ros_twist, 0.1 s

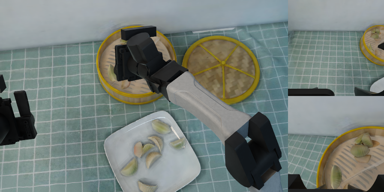R 527 44 102, 67 41 -61, 26 -91 -33, 44. L 338 294 268, 73 -2 -68, -1 -100 2, 73. Camera 85 40 910, 40 -5 -92, -14 -99 0

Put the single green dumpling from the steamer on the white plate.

right_twist: {linear: {x: 0.034, y: 0.034, z: -0.081}, angular: {x: 0.01, y: 0.03, z: 0.04}}
right_gripper: {position: 0.046}
left_twist: {linear: {x: 0.000, y: 0.000, z: 0.000}, angular: {x: 0.00, y: 0.00, z: 0.00}}
left_gripper: {position: 0.073}
